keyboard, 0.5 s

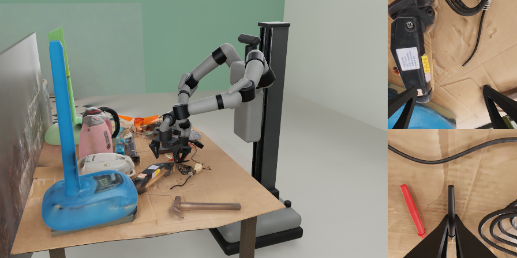R -69 799 1719, -14 99 -4, 35 1 -94, 8. L -121 677 1485, 0 100 0, 91 0 -42, 89. Camera 813, 0 34 94, 100 0 0

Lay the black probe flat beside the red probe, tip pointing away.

R> z17
